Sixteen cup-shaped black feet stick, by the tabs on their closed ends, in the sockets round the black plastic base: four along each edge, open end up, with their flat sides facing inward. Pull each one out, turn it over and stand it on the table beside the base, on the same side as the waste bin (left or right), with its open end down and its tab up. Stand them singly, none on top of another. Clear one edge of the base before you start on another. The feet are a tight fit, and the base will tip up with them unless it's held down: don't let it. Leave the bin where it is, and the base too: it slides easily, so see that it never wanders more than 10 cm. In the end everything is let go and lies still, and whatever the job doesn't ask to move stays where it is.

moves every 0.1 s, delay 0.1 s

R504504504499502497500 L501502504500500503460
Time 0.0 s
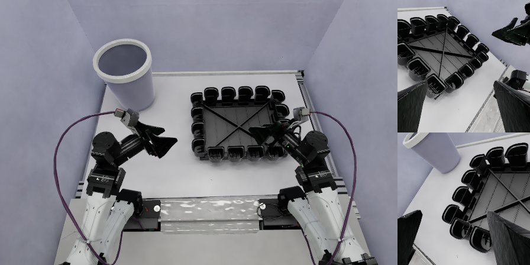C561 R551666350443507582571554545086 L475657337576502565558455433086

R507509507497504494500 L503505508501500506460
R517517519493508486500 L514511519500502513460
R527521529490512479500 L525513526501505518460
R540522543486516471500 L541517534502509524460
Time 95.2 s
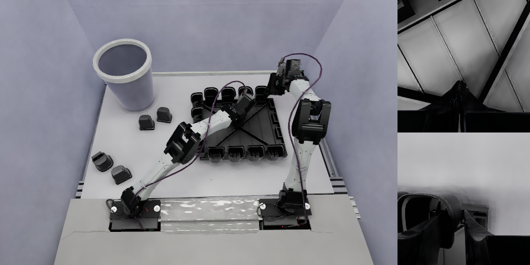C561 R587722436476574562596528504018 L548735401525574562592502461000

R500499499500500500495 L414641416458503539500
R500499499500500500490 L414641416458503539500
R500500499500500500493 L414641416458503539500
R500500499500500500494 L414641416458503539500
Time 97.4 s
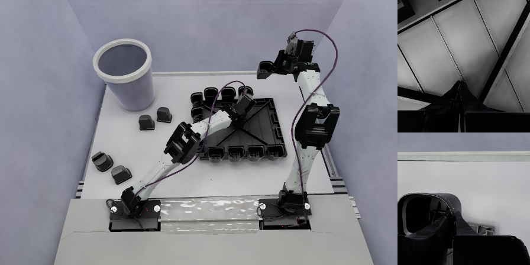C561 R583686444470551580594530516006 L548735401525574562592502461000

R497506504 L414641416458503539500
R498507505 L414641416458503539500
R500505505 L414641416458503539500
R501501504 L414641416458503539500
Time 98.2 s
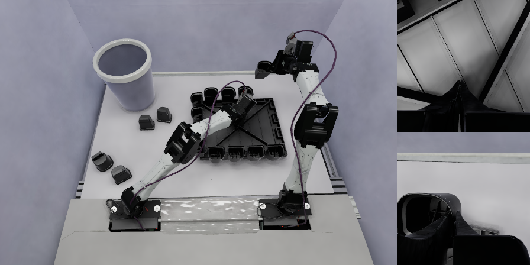C561 R582688445467551580593532518006 L548735401525574562592502461000

R501497500 L414641416458503539500
L414641416458503539500
L414641416458503539500
L414641416458503539500
L414641416458503539500
L414641416458503539500
L414641416458503539500
R501500499 L431620432465503532500
R501500498 L448599448472503525500
R499499496498501501495 L463577461479503519500
R498498494496500503495 L477556474486503512500
R489496488491499509495 L488529485492502506500
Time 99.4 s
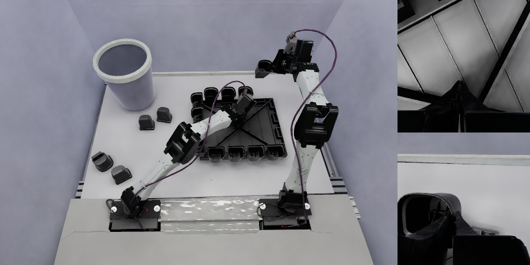C561 R582687445467550580593532519006 L548735401525574562592502461000

R481494483486499516495 L499500495499502500500
R470498477479498523495 L500487494499501499500
R461508472473497528495 L501474494500500496500
R454519468466497531495 L502456495503496490500
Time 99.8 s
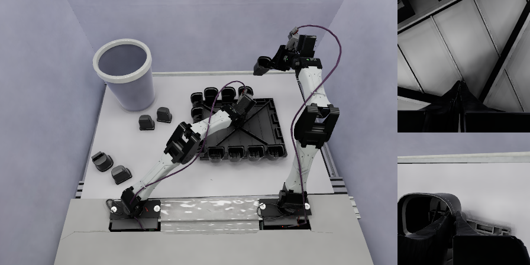C561 R578679442460550577588544517006 L548735401525574563592502461000

R449527464462497532495 L503438497506492483500
R446527461459498531495 L499425497509488476540
R441523458459497530495 L497417500512485470540
R439517458459498528495 L492418500514483467540
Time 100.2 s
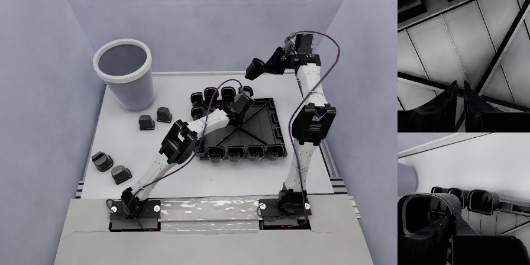C561 R569681437448556565575565505006 L546729399526572564594496467008

R440514458459498526495 L489422501514482465538
R442513458458499525495 L483428500514482465534
R443514458456499523495 L478432499514482464520
R444514458455500522495 L471435497514482464500
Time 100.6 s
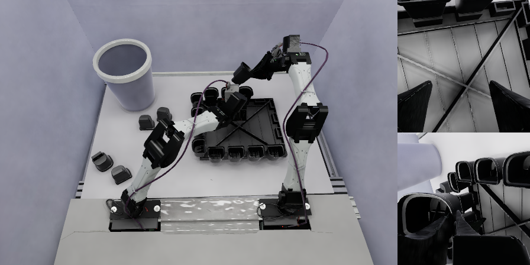C561 R552682426432559543557580480006 L540710396531557576594472483075

R444512459455500520495 L467435496515482463500
R444510457454501518495 L463436494515483462500
R445508457453501517495 L461438492516484462500
R444507457453501515495 L457442489516485462500
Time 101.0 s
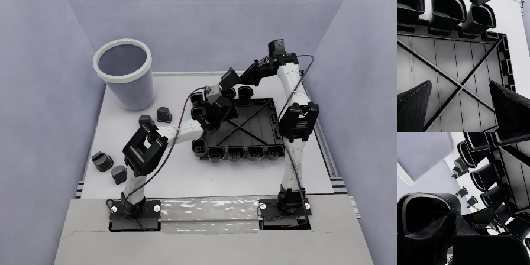C561 R536684417423559523544576453006 L529699392530540586585448495076

R445507458453501513495 L453446488516486462500
R445507458453501511495 L450450485515488463500
R445509458452501510495 L447453484515489463500
R444510458453501508495 L446456483516490464500
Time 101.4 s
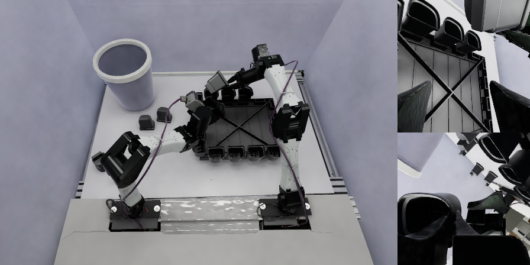C561 R520683407417555505536561430006 L515690388526522594566425499076

R444512458454501506495 L445460481516491465500
R446510459461501504495 L444466481516493466500
R447505461469501503495 L444470482515494468500
R458498464479500502495 L451477489513495474500
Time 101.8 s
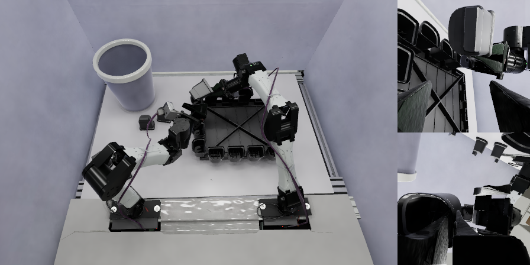C561 R506686398415551488535537414006 L500685383520507598546411497076

R467486466487500503495 L460483493511497479500
R480477474493499504495 L475486497509499486500
R490479480495499504495 L486491498506501491500
R496484487495499503495 L497493499505504495500
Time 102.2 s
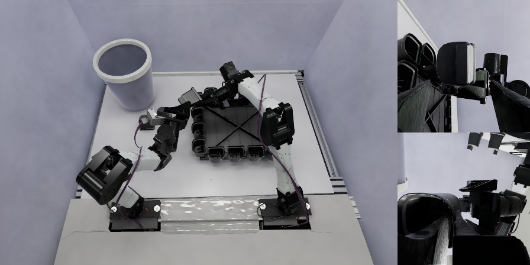C561 R494689389416550480535523409006 L484682383509495599527404493076

R498492488494499502495 L502497499503505498500
R499494487494499501495 L505499504502505500500
R499494487494499501495 L507499508502505500500
R499494486494499501495 L508496513502505500500
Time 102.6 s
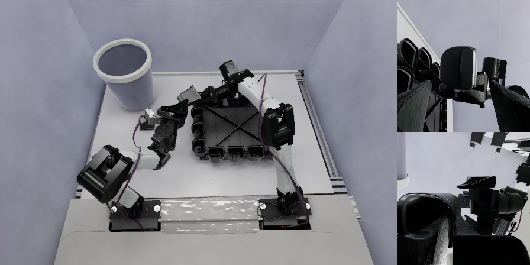C561 R493687389415549481534524409006 L482681385508493599524403491076

R500493486494498501495 L509493515503505499500
R499492487495498502495 L509491512503505499500
R499492490497498502495 L509493509503505500500
R499495492497499501495 L508495503502505500500
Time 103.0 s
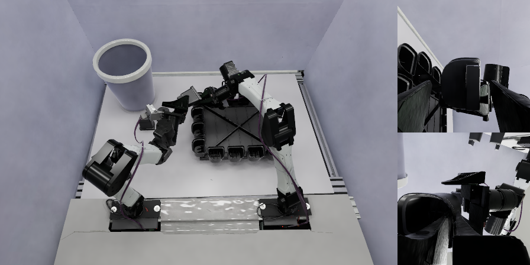C561 R493687388415548480534522409006 L483681390508493599524403491076

R500499495 L507496500502505500500
R501502498 L507496498502505500500
R501504500 L506496498502505500500
R501504501 L506497498502505500500
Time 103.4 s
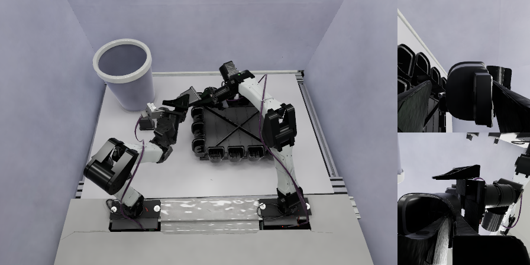C561 R493685386414546478535521409006 L483680391509493599524403491076

R500503501 L506497498502504500500
R500503501 L505497498502504500500
R500503501 L504496498502503500500
R500502501 L502496499
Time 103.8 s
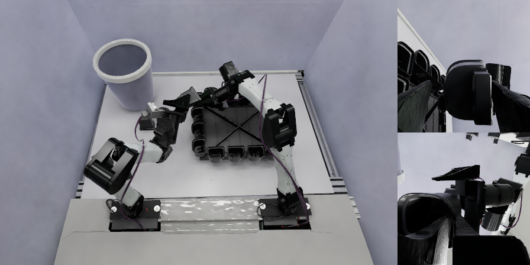C561 R493685385414547478535520408006 L484680391512492599524403490076

R500501502 L500497499
hold
hold
hold
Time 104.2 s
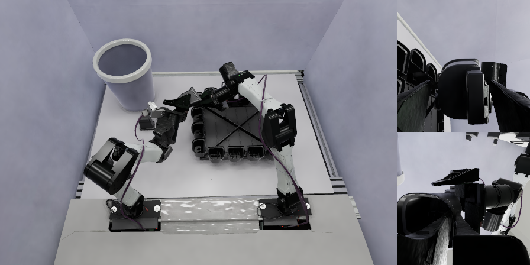C561 R493686385414547478535519408006 L485679391513491599523403488076

hold
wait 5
L499501500499499501460
L499501501499499500460
L499502500499499500460
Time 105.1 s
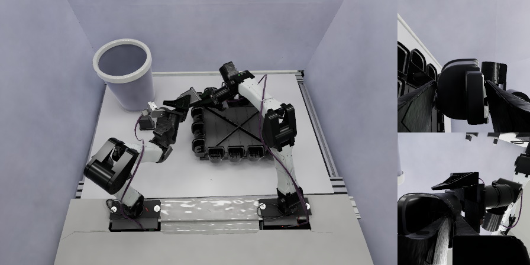C561 R493685385414547478535520408006 L485679391513491599523404488056

L499501500500499500460
L499501500500500500460
L500501499500500500460
R501501502501500499525
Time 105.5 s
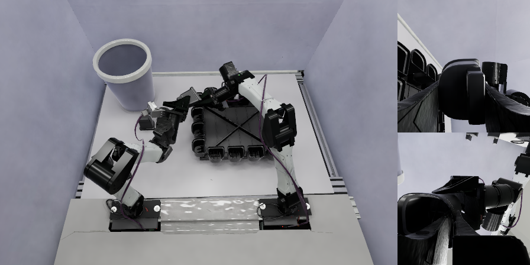C561 R493685385414547478535520408006 L485679391513491599523404488049

R501502502500500500525
R501502501500500499522 L498503497
R500506498 L497503495498501501490
R503507498 L487504488497503502490
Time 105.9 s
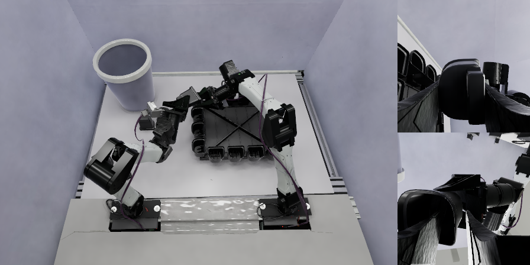C561 R493684386414547479534521409030 L485679391512490599523403487049

R506508498498498499500 L477505481496505503490
R514512505503498497500 L459498476496506502490
R520516510508497494500 L449490474496507501490
R526520518522495490500 L442483476497508500490
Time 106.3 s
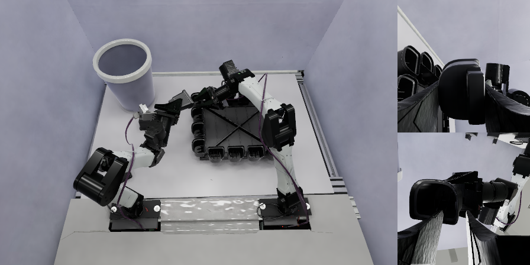C561 R493684386415547478536523410030 L474679386512493599525404490049

R531525523533494485500 L440483478497509499490
R533527523541492480500 L442491481495510503490
R533527523545490476500 L445501484491511507490
R536525524547488473500 L445507486488510514490
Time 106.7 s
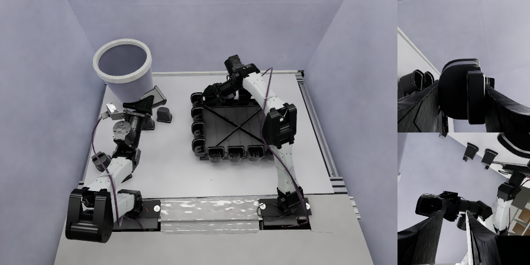C561 R499687392419558488542542419030 L451668382509488599526404486049

R539519527549487471500 L444502489488509520490
R545512531550486469500 L442496491489507528490
R549504534551485469500 L441495492489506534490
R554498537551484467500 L448507495485506539490
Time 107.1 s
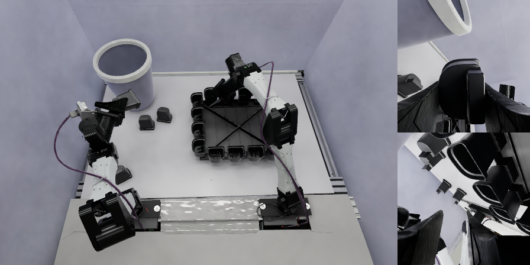C561 R508697398438578508566557451030 L422667378504501600544410499049

R559500539549484465500 L453519497481506540490
R565503542545484464500 L463531499478507541490
R570505544541485464500 L467537499477507542490
R575506545532487470500 L475547501475508542490
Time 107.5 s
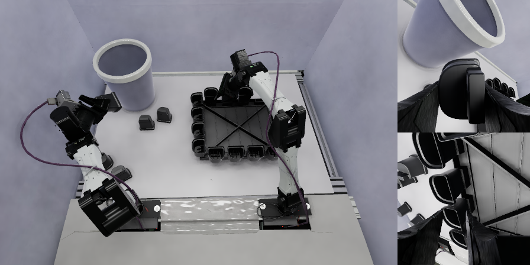C561 R522699406457584532586549487030 L405670378501519598574434512049

R579506544525490476500 L479553502474508543490
R582505545518494484500 L490562505475510540490
R584509544513496489500 L500566509475512537490
R576516543509498492500 L511571511478513531490
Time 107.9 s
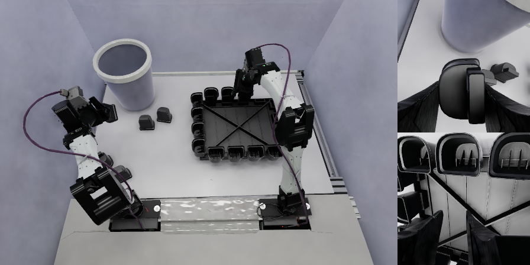C561 R544702418469583546594533503030 L400686379498543590594470517049

R566524543506499495500 L517576511480513526490
R543527534504498497500 L520579507483512519490
R524525524503498498500 L520578507487511515490
R509515514503497499500 L512562505492507510490
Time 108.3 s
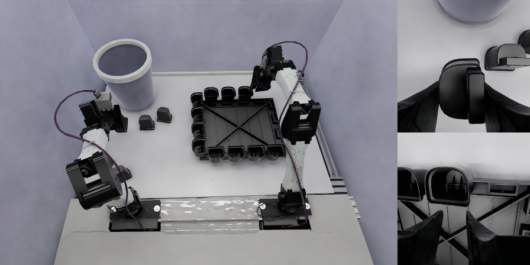C561 R565709428475584549596529501030 L407709381500562578600493505049

R503504512505498499500 L506547504497504506490
R501499511506498499500 L501526504500502504490
R500499510505498499500 L499514505502501502490
R501500509504498499500 L500505505503501502490
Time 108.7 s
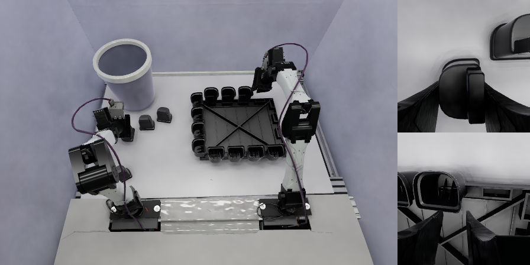C561 R566711430474584548596529501030 L410725380500569572600499501049

R501500508504499499500 L501503504
R500500507504499499500 L502504502
R500501507503499499500 L503504501
R501502504 L503504501
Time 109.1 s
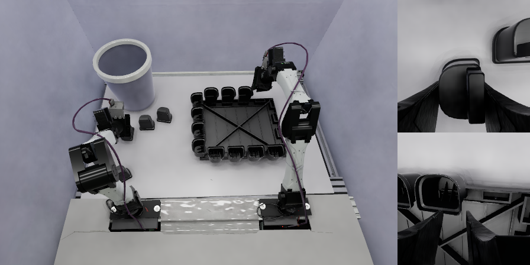C561 R566711431474582550596528503030 L409725381500567574600500500049

R502503501 L503505500
R501504500 L503505500
R500504499 L503504500
R500504499 L502501500
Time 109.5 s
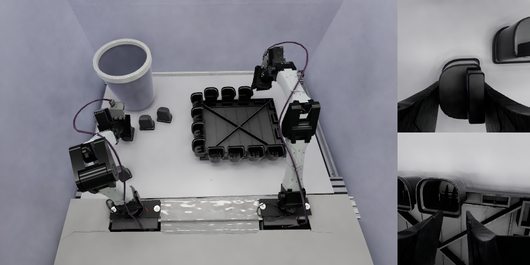C561 R566710432474581552596528504030 L409726381500567574600500500049

R501504498
R501504498
R501502498
R501502498
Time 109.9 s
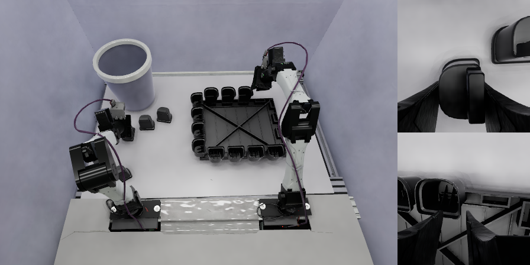C561 R566711432474582551596528504030 L410726381500567574600500500049

R501502498
R500502498
R500502498
hold
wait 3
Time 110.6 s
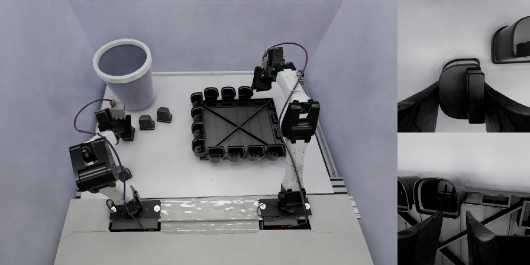C561 R566711432474582551596528504030 L410726381500567574600500500049

hold
L500503500
L500507500
L500507500500500500519
L500504501500500500519
L500502499498500499518
L501501495497500499500
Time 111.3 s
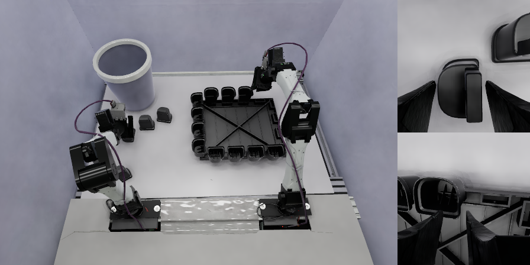C561 R566711432474582551596528504030 L410727381500567574600500500065

L502490488495500498500
L503478481493501498500
L509456481494505501500
L513436486496509504500
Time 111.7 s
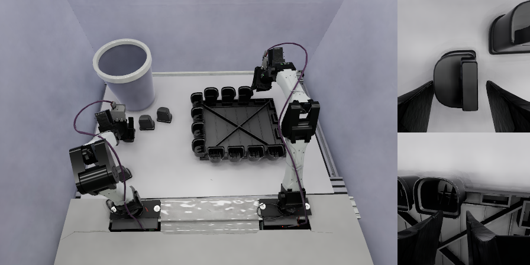C561 R566711432474582551596528504030 L411726377501571571600499500066

L529427498497516508500
L545429503495522510500
L564444505492526512460
L570456503491527513460
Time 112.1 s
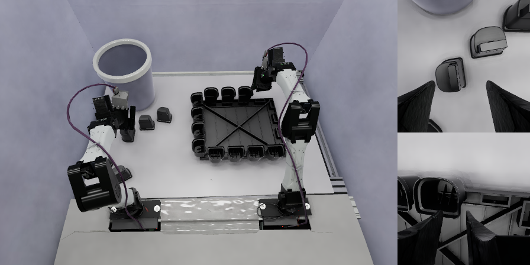C561 R566711432474582551596528504030 L420702380507568573598507484061

L573471501490525514460
L574481502490524514472
L575494503490523515477
L576500504491522515492
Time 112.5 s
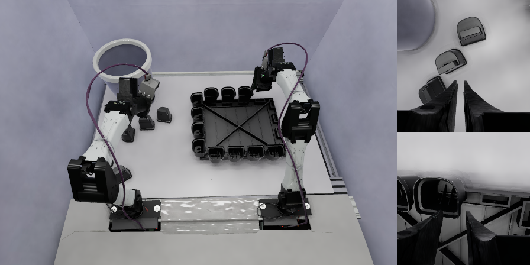C561 R566711432474582551596528504030 L447690384521572566588516455004

L577507505493521514500
L577511507495521514500
L576517507496520513500
L575520508496520513500
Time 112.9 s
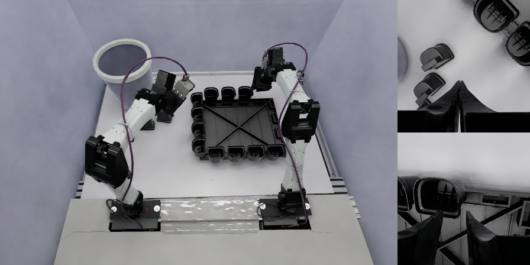C561 R566711432474582551596528504030 L476693387529579554570521432000

L574526508496519512500
L573529507497519512500
L570536505497518512500
L568540504497518512500
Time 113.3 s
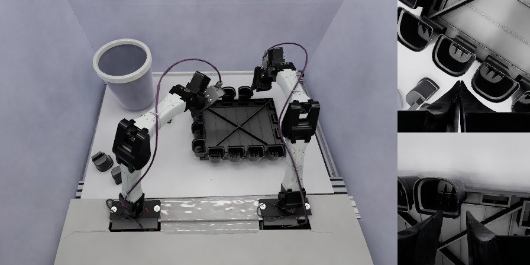C561 R566711432474582551596528504030 L502702390532584544551524418000

L564545506498517511500
L560548508498517510500
L541547507499512508500
L525543507499508506500
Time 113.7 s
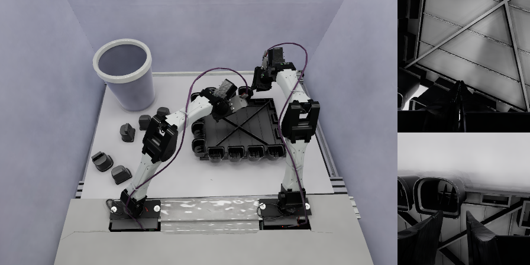C561 R566711432474582551596528504030 L525717392533587537534525409000

L507530503499504505500
L503515505500503503500
L503502507
L503496507
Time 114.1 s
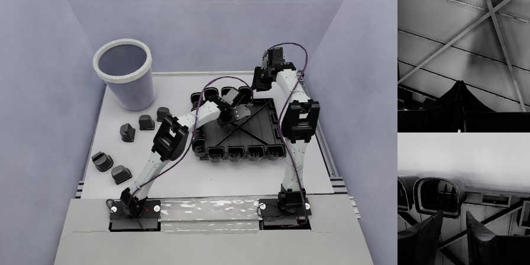C561 R566712432474582551596528504030 L529728391530590532528524407000

L502496506
L501498505
L500498505
L500498505
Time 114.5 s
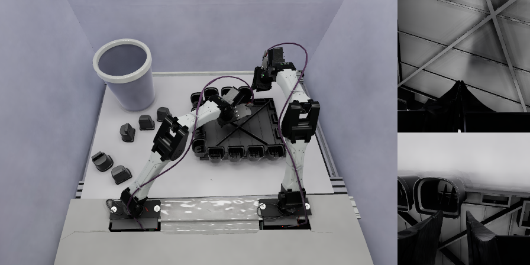C561 R566712432474582551596528504030 L529728392530590532527524407000

L500499504
L499501502
L498503501
L497503500
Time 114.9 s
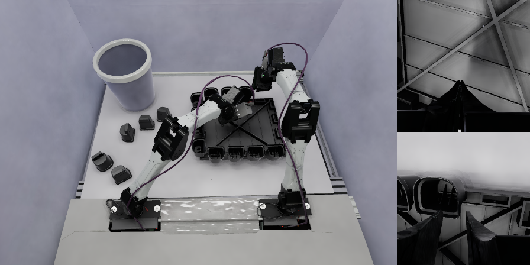C561 R566712432474582551596528504030 L530727393531589534526526407000

L497502499
L497500499
L498500499
L498499499
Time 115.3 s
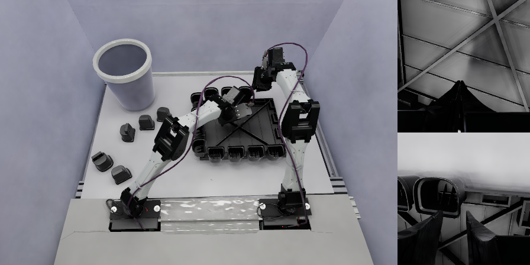C561 R566712432474582551596528504030 L530727393531589533526526407000

hold
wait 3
R499503501 L500506502
R499507502 L500514504
R498513504 L500520504
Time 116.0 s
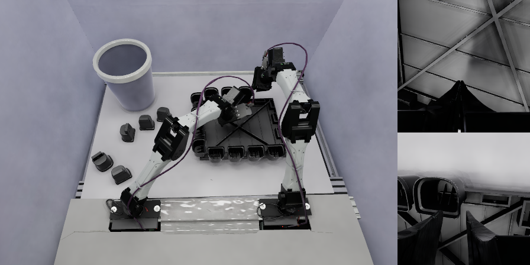C561 R566712431474582551596528504030 L530728393530590533526525407000

R497516506 L501525503
R496518509 L499529500
R495520511 L498530497498500501500
R494521512 L498528495497500502500
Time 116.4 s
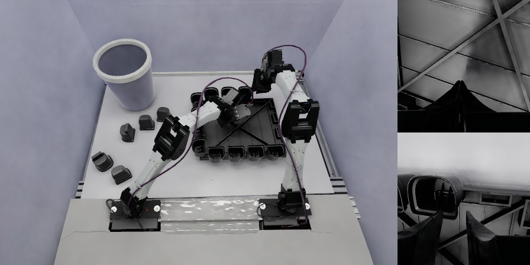C561 R567715431474583549596528504030 L529731393530589533527525407000

R493523512 L498525495497500502500
R494523511 L496525493496500503500
R494523510 L495526491495500503500
R496520509 L493527489495500504500
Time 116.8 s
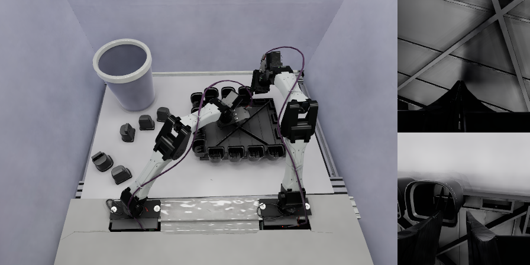C561 R566717432474582550596528504030 L528735393528591531526524407000

R496516508 L491530487494500504500
R497514507 L488535484492500506500
R496513507 L486541480490500507500
R496513506 L469570460480500515500
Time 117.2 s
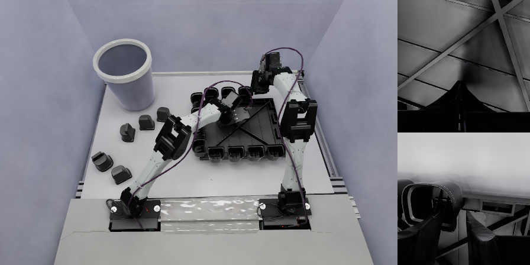C561 R566718432474582551596528504030 L528736393528591531526524407000

R496513506 L452598440471500522500
R497512505 L435617421462499529500
R498508503 L420635402454499535500
R500503502 L422632404455499534500
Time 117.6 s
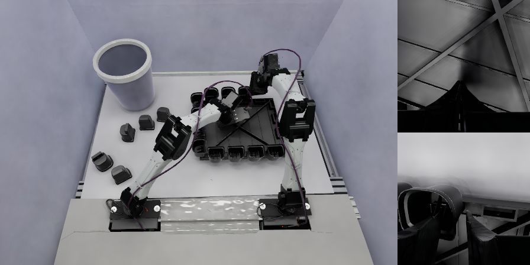C561 R565722433474582550596528504030 L528736393528591531526524407000

R501498502 L423627405456499533500
R501498501 L423626405456499533500
L423626405456499533500
L423626405456499533500
